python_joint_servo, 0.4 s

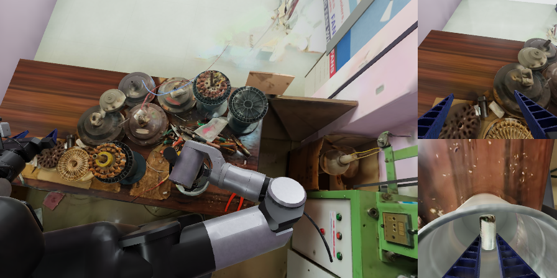R joints -11 -78 34 -137 -60 76 78, 174 -278 75, -8 -2 -100, -93 36 7, 24. L joints -7 8 6 -137 14 82 91, 437 217 206, 79 -12 -60, -14 -99 2, 103. Camera 98 -331 949, 25 -5 -97, -20 -98 0
right.servo_j([-0.192, -1.369, 0.598, -2.386, -1.050, 1.331, 1.358])
right.gripper.move(0.024)
left.servo_j([-0.122, 0.148, 0.108, -2.386, 0.244, 1.438, 1.591])
left.gripper.move(0.103)

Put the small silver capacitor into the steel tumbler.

right.servo_j([-0.186, -1.347, 0.621, -2.369, -1.012, 1.329, 1.349])
right.gripper.move(0.037)
